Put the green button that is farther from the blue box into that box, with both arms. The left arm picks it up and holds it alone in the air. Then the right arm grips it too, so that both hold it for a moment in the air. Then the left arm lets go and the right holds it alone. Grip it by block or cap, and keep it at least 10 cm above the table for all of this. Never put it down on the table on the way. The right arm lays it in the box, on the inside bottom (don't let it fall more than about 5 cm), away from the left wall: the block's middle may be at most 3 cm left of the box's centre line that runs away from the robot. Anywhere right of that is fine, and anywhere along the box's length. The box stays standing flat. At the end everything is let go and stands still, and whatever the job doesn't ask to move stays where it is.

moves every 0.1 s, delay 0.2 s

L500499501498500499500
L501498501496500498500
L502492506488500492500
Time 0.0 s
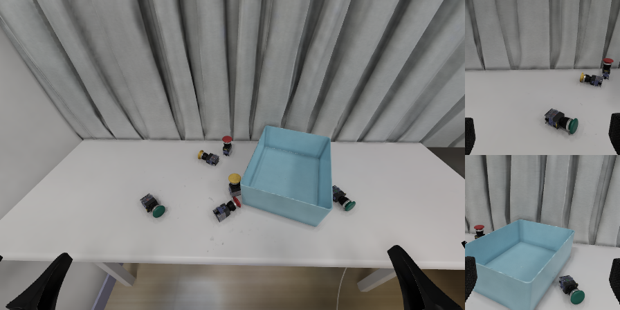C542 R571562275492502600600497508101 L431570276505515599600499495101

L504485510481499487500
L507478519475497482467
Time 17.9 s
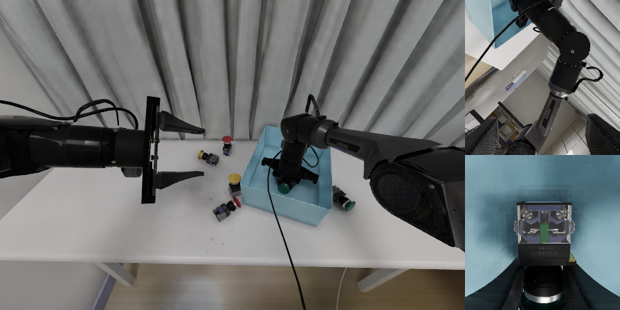C542 R547615343507600505586497449028 L492550309592529525502431572065

hold
hold
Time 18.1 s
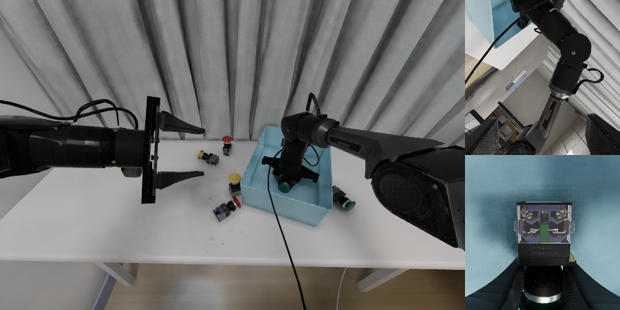C542 R547614344507600506586497449028 L492550309592529525502431572065

hold
R500500500500500500523
R500500500500500500523
R500500500500500500518
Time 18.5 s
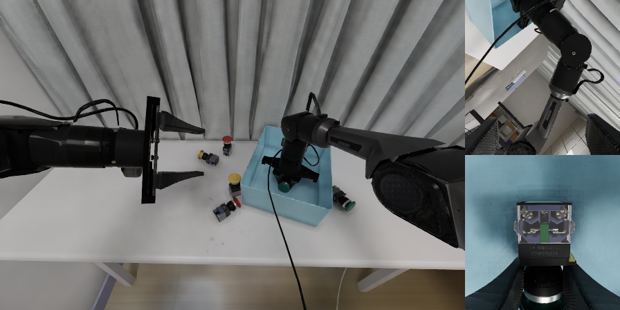C542 R547614344507600506586497449030 L492550309592529525502431572065

hold
hold
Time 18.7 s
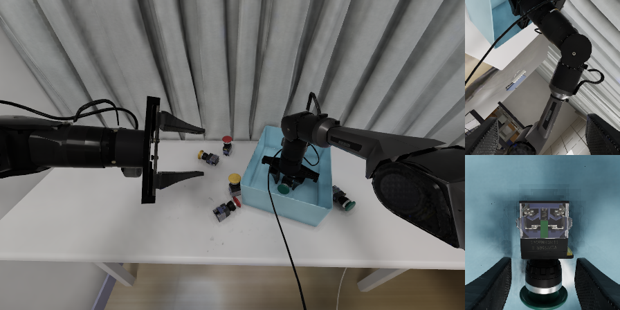C542 R547614344507600506586497449048 L492550309592529525502431572065

hold
hold
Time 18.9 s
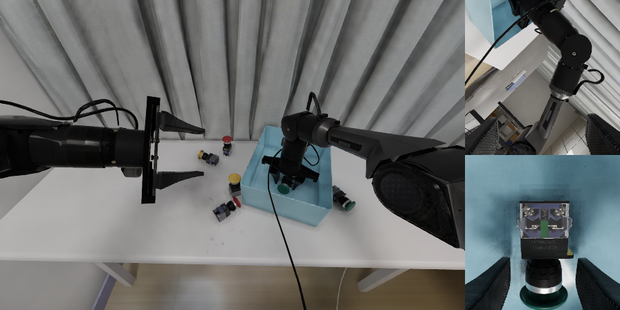C542 R547614344507600506586497449049 L492550309592529525502431572065

R500496500501500500509
R500491500502500500509
R501470499506500501500
R501451498509500502500
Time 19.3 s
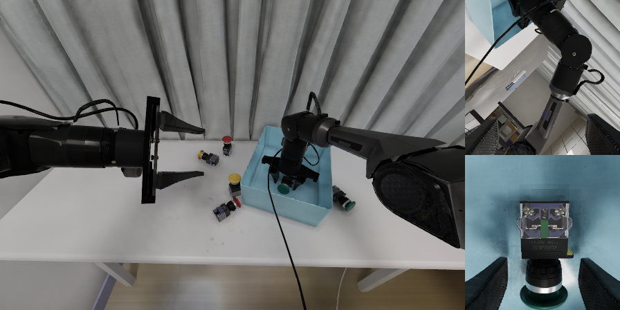C542 R547613344507600507586498449055 L492550309592529525502431572065

R501436495512500503500
R501431493514500504500
